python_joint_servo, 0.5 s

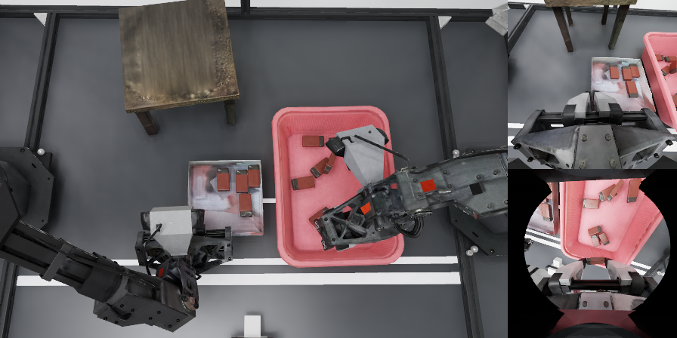R joints 10 -6 33 3 57 82, -69 -159 115, -6 12 -99, 29 -95 -14, 43. L joints -27 27 15 -139 -80 40, -31 110 54, 75 4 -66, 5 -100 0, 2. Camera -172 0 795, 29 -1 -96, 0 -100 1
right.servo_j([0.172, -0.096, 0.576, 0.052, 0.996, 1.439])
right.gripper.move(0.043)
left.servo_j([-0.474, 0.480, 0.256, -2.426, -1.401, 0.702])
left.gripper.move(0.002)

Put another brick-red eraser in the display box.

right.servo_j([0.072, 0.017, 0.450, 0.081, 1.029, 1.365])
right.gripper.move(0.032)
left.gripper.move(0.000)
